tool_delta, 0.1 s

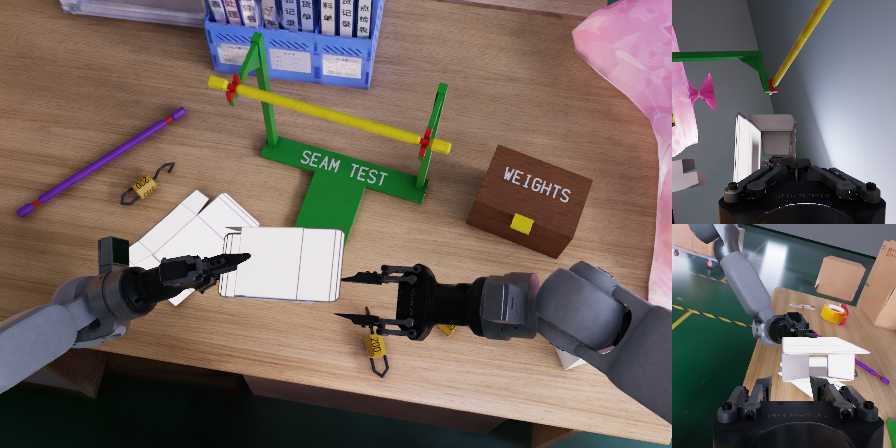R 9 927 286, -89 41 19, 10 -23 97, 41. L -121 949 350, 88 -46 11, -44 -88 -17, 2. Camera 1163, 0 92 39, 100 0 0

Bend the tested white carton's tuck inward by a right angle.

R504514491500501500499 L500500500500500500498
